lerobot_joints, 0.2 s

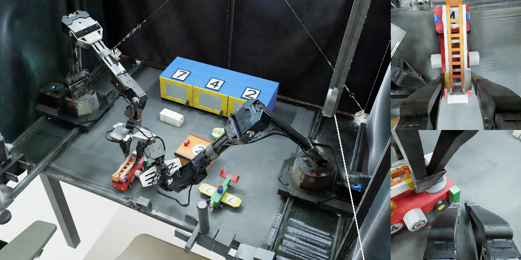R joints 35 44 1 -84 60 128, -154 66 18, 54 73 -43, 81 -58 3, 4. L joints -17 14 20 154 -55 -92, -186 117 63, -37 3 -93, 2 100 2, 35. Camera -963 -468 1076, 67 30 -68, 41 -91 0
{"right_j1.pos": 34.9, "right_j2.pos": 44.4, "right_j3.pos": 0.8, "right_j4.pos": -83.9, "right_j5.pos": 60.3, "right_j6.pos": 128.4, "right_grip.pos": 6, "left_j1.pos": -17.2, "left_j2.pos": 13.7, "left_j3.pos": 20.3, "left_j4.pos": 153.9, "left_j5.pos": -54.8, "left_j6.pos": -91.5, "left_grip.pos": 52}

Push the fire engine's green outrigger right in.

{"right_j1.pos": 34.8, "right_j2.pos": 43.9, "right_j3.pos": 0.8, "right_j4.pos": -84.0, "right_j5.pos": 60.0, "right_j6.pos": 129.2, "right_grip.pos": 5, "left_j1.pos": -17.1, "left_j2.pos": 13.6, "left_j3.pos": 20.7, "left_j4.pos": 154.4, "left_j5.pos": -54.4, "left_j6.pos": -91.6, "left_grip.pos": 0}
